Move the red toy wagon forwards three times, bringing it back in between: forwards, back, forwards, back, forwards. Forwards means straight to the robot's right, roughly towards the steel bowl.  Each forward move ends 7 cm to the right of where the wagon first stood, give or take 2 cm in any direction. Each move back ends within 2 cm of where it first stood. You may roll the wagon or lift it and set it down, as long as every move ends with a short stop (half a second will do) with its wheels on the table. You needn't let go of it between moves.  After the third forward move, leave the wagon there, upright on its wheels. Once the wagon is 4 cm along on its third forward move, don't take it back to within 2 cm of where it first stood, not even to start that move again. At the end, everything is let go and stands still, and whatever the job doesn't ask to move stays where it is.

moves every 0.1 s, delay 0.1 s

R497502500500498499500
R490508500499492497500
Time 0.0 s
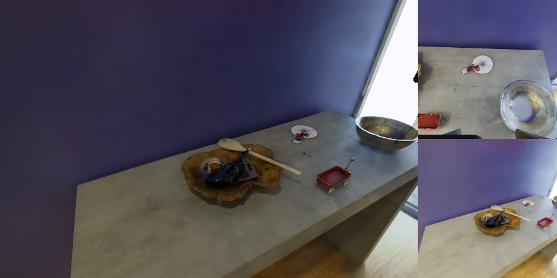C531 R642542391463569563587502549074

R479518499497484495500
R466531498496474492500
R454544495494464489500
R447553490494457488500
R443557484495451490500
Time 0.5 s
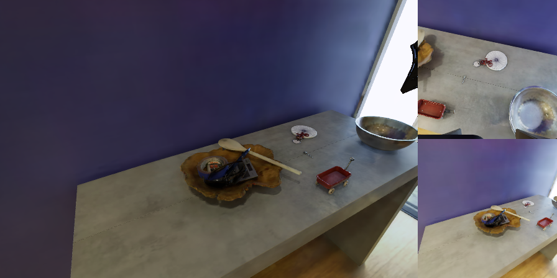C531 R633550390455574550573498569074

R441558479496448492500
R441559474497446495500
R444559469497446498500
R448556467497449501500
R455550467498453503500
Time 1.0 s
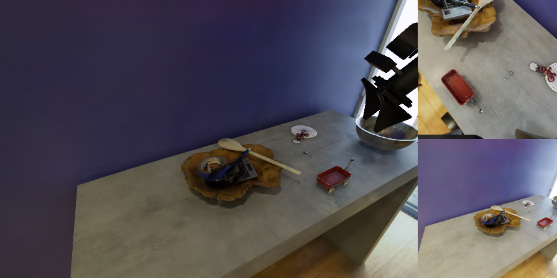C531 R612573381445583511518499598074

R462544469498459505500
R470534473498467506500
R479523482499477505500
R487513490499486504500
R492509495499492503500
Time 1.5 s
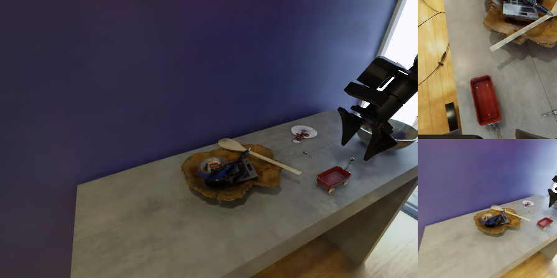C531 R600587371443581485476502597074

R495507497499495502500
R497508497498497500500
R499509496498497499500
R499509496497498499500
R500509496497498499500
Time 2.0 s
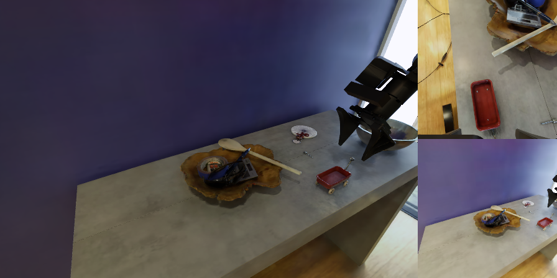C531 R598587371442579483472500596074

R500506496
R500503498
hold
hold
hold
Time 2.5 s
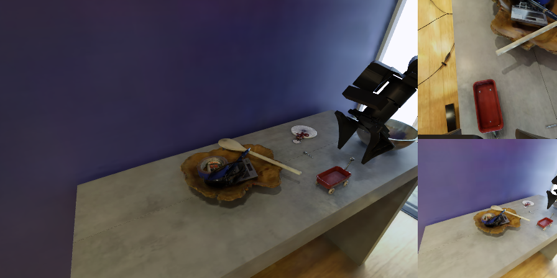C531 R598589370442579480471502596074

R491506497502495502500
R482513495504491504500
R474522492504487506500
R472526492504487507500
R479518497504491506500
R484516501503494505500
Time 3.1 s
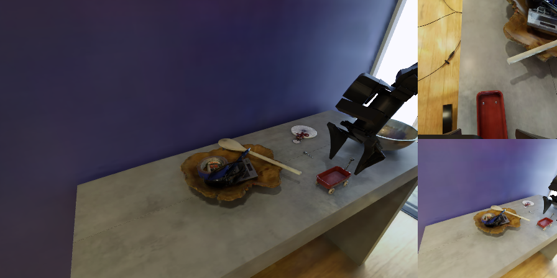C531 R592596366443578474459500591074

R488515502503496504500
R490518502502497502500
R493513501
R495511501
R495508502
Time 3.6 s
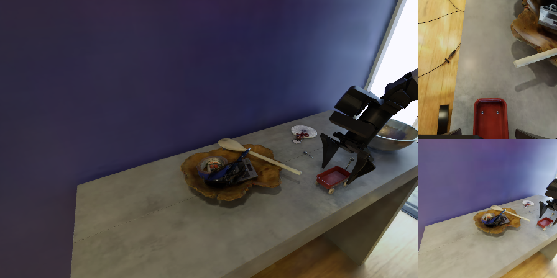C531 R589603365443577472454499589074

R496508502501500501500
R498511501
R500509500
R500508500
R500508500500500500500
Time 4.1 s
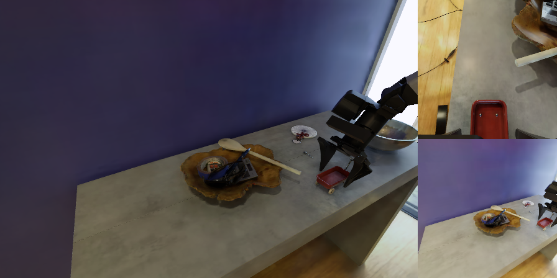C531 R588606366443577472454498589074

R500510500
R501510499
R501507499
R501503500
hold
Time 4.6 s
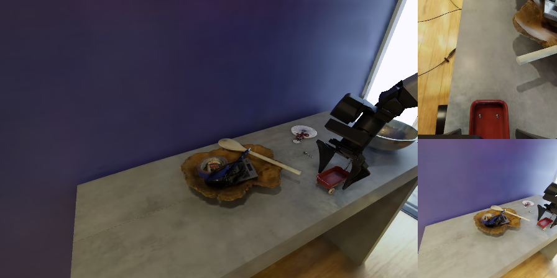C531 R588608366443577472454499589074

R501502500
R501502499
R502502499
R502502499
R503503498
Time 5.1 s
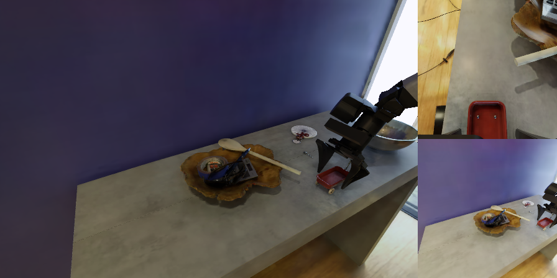C531 R587608366443577472454497589074

R503503498
R503503498
R504503498
R503502498
R502501499
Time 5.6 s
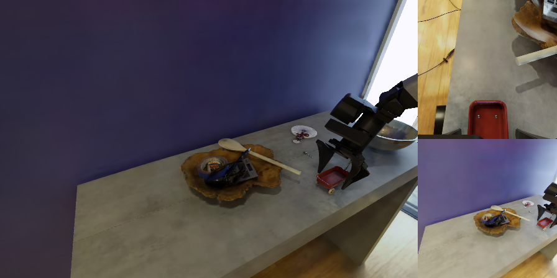C531 R587608366443577472454498589074

hold
hold
R500500500499500499495
R500500500499500499495
R500500500500500499490
R500499500500500499490
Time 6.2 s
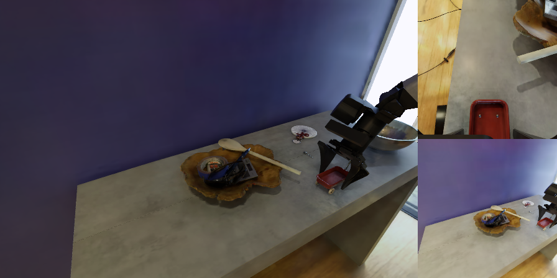C531 R588609366443577472454498589066

R500499500500500499490
R500499500500500499490
R500499500500500500490
R500499501500500500490
R500499501500500500495
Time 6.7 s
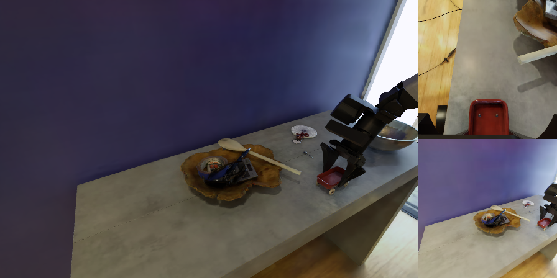C531 R588609365443577472454498589048

R500499501500500500495
R500492507500499500495
R501485513500498500505
R512483520500494500500
R524484525500492501500
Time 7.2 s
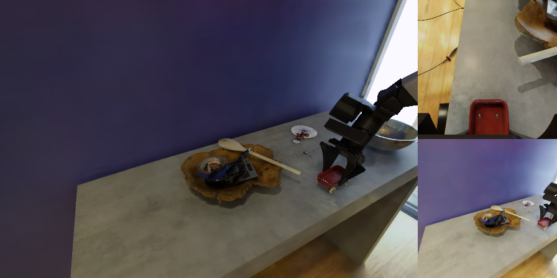C531 R588607366445578470452499588047

R527490521500492501500
R530498514499493501500
R524500507499493501500
R520500506499493503500
R518501505499494503500
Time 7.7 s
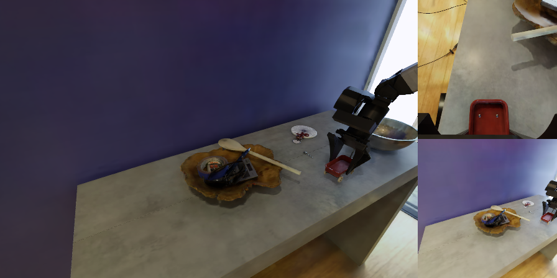C531 R597605374448579467446500584047

R517502506499496502500
R513502503499497502500
R508504498
R505506495
R505508494
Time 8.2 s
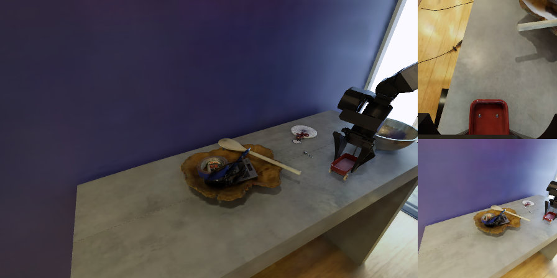C531 R602605376449578465442499582047

R505511492
R504511493
R501508497
R498505499501501503500
R497503501502501504500
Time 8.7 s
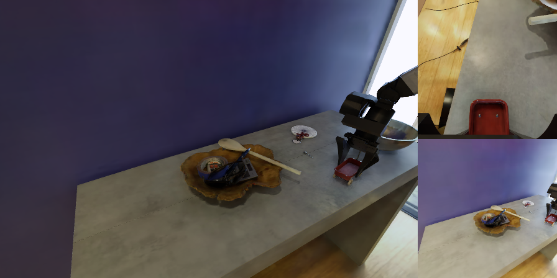C531 R604608374450578463442502581047

R497502501501501504500
R498502501501501503500
R498501501501501503500
hold
hold
